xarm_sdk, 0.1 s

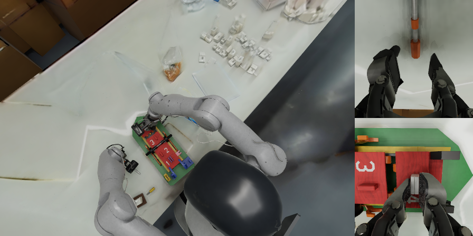R 524 -33 108, 7 50 -87, 99 -13 1, 11. L 543 199 37, 20 2 -98, -10 99 0, 38. Camera 209 44 1186, 20 -22 -95, -74 -68 0
right.set_servo_cartesian([524.4, -32.7, 108.3, 179.6, -30.1, 82.7])
right.set_gripper_position(79)
left.set_servo_cartesian([543.3, 199.2, 37.1, 180.0, 11.9, -174.2])
left.set_gripper_position(265)

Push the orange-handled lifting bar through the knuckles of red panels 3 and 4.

right.set_gripper_position(0)
left.set_servo_cartesian([546.5, 200.9, 18.7, 179.9, 11.8, -174.2])
left.set_gripper_position(268)
